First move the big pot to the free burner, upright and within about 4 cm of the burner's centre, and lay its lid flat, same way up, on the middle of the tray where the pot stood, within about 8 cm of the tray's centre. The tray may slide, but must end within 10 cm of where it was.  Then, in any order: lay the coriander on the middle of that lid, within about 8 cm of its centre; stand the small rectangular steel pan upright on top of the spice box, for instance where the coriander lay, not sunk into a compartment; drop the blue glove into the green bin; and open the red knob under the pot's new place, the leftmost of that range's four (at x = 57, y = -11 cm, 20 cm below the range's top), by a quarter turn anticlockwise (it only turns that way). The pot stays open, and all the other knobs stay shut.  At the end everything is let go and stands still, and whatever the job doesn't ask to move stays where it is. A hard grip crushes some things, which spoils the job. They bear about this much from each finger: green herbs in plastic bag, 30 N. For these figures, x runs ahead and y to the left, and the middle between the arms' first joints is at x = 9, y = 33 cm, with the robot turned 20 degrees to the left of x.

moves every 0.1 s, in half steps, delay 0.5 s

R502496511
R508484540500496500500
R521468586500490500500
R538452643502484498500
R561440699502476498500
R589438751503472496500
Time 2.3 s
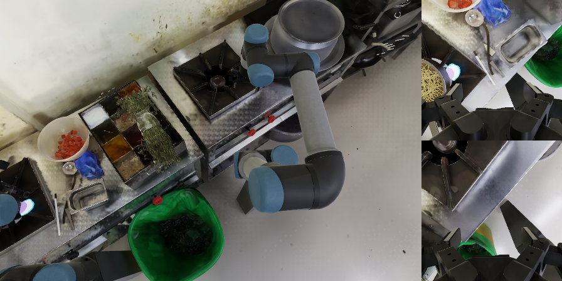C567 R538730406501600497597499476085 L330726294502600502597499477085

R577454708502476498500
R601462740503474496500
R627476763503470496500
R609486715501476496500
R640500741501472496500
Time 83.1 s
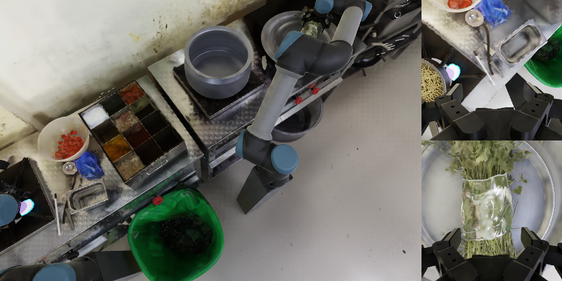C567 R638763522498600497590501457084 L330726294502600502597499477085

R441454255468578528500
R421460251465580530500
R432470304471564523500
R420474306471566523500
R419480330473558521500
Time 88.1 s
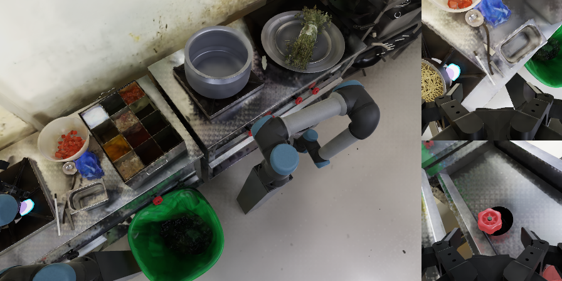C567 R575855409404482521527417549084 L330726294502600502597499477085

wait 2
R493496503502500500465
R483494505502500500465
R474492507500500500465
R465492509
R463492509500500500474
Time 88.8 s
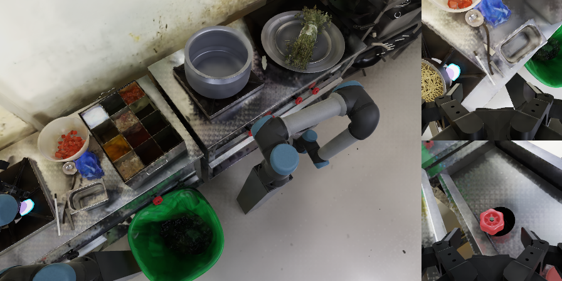C567 R574855408404482521527417550084 L330726294502600502597499477085

R461490510500500500490
R461490510
R461490510
R461490510
R461490510
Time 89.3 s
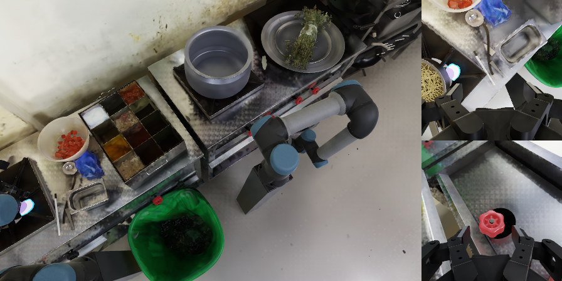C567 R571854409404481521527417549049 L330726294502600502597499477085

R461490510
R461490510
R472492508
R480494506
R491496506500500498494
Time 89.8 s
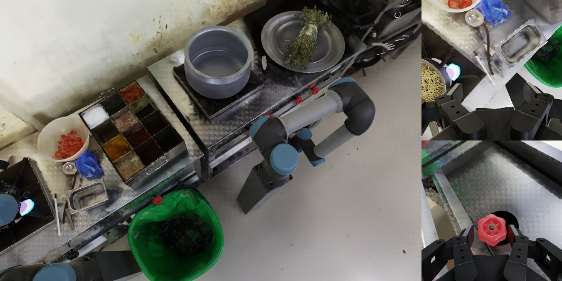C567 R565853410404481521527418549049 L330726294502600502597499477085

R495498505500500498494
R499498504500500498488
R499498504500500498488
R502498502500500498485
R502500502500500498488
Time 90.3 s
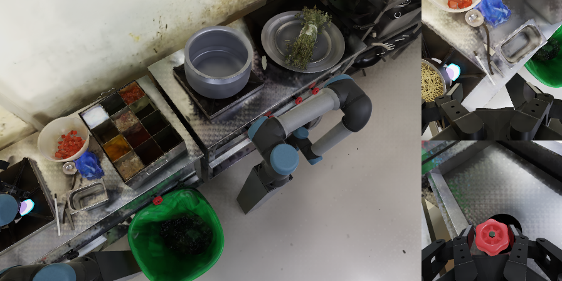C567 R561852411404481521527418550049 L330726294502600502597499477085

R500500500500500500485
R500500500500500500488
R500502500509496488488
R500502500517490477488
R500504498526486464490
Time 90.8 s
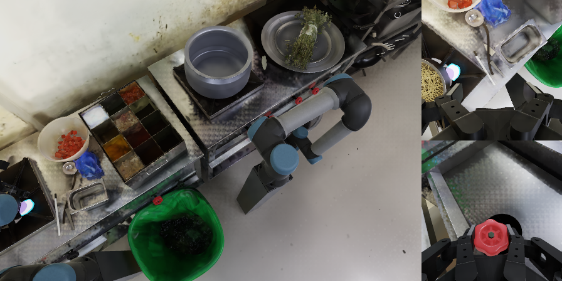C567 R560852411404482521527417549039 L330726294502600502597499477085

R500504498531484457490
R500504498534482454490
R500504498534482452490
R500506498535482450490
R500506498535482450490
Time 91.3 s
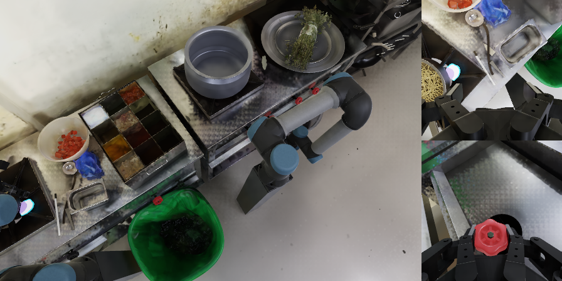C567 R560852411403487518521414546037 L330726294502600502597499477085

R500504498535482450490
R502504498537482450490
R502504500537482450490
R502504500537482450490
R502504500535482450490
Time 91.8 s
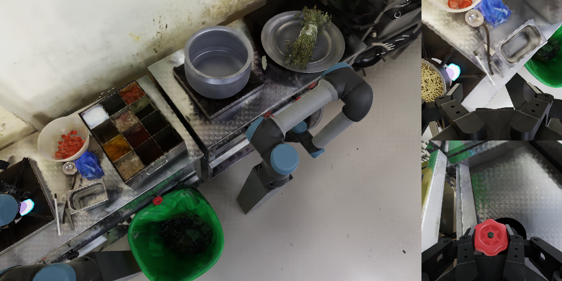C567 R560853411401506510497406533037 L330726294502600502597499477085

R502504500535482450490
R502504500535482450490
R502504500535482450490
R504504501535482450490
R504504501537482450490
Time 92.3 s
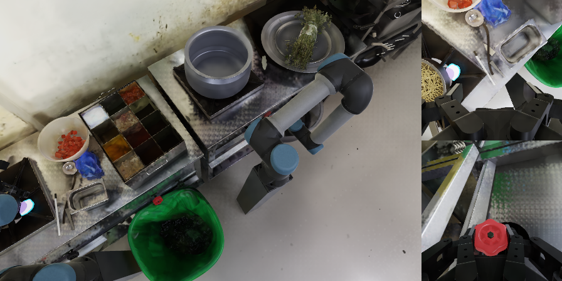C567 R560853411406533503467406511037 L330726294502600502597499477085

R504502501537482450490
R504502501537482450490
R504502501535482450490
R504502501535482450490
R504502501535482450490
